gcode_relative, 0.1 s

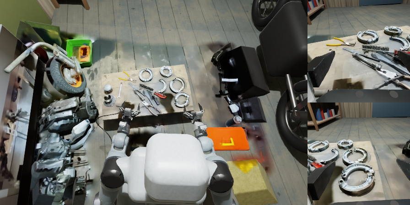R 422 -199 163, 96 16 -24, 17 -99 1, 101. L 426 220 151, 96 -13 -25, -14 -99 -3, 101. Camera 39 56 1208, 34 1 -94, 4 -100 0

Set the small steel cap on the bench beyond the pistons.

T2 G91 G1 X3.1 Y-0.9 Z-1.7 A0.7 B1.2 C-1.4 S97.0
